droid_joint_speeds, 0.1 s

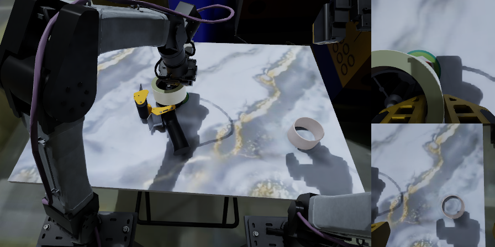R joints -13 77 98 -82 -6 -10, 279 -277 321, 48 0 -88, -2 -100 -1, 94. L joints -27 112 84 -42 -2 -19, 397 31 86, 32 -12 -94, -14 -99 8, 16. Camera -76 4 565, 56 2 -83, 3 -100 -1

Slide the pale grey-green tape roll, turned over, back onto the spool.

[0.00, 0.00, 0.00, 0.00, 0.00, 0.00, 0.00, 0.00, 0.00, 0.00, 0.00, 0.00, 0.00, 0.68]
